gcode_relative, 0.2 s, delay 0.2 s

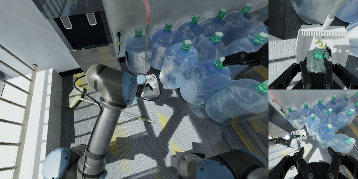R 381 -375 726, 49 1 -87, 2 -100 0, 88. L 622 -27 98, 35 -3 -94, 17 -98 9, 60. Camera 75 -31 1065, 47 7 -88, 7 -100 -5

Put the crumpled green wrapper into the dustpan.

T1 G91 G1 X0.0 Y0.0 Z0.0 A0.0 B0.0 C0.0 S87.6
T2 G91 G1 X9.2 Y1.3 Z-22.5 A0.0 B0.0 C0.0 S20.2
